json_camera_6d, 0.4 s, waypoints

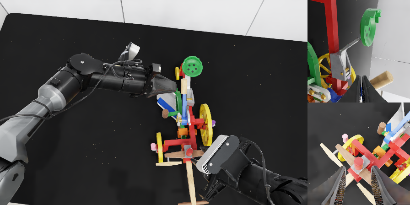R 102 115 617, -53 -17 83, 65 -71 27, 28. L 41 -40 693, 91 11 40, 41 -37 -84, 0. Camera 800, 0 -36 -93
{"right": {"position": [0.102, 0.115, 0.617], "rotation": [-0.548, -0.679, -0.488, 0.647, -0.714, 0.268], "gripper": 0.028}, "left": {"position": [0.041, -0.040, 0.693], "rotation": [-0.058, -0.924, 0.377, 0.409, -0.367, -0.836], "gripper": 0.000}}

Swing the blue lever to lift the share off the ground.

{"right": {"position": [0.101, 0.116, 0.618], "rotation": [-0.552, -0.672, -0.493, 0.644, -0.720, 0.261], "gripper": 0.029}, "left": {"position": [0.042, -0.045, 0.697], "rotation": [-0.068, -0.930, 0.362, 0.408, -0.358, -0.840], "gripper": 0.000}}
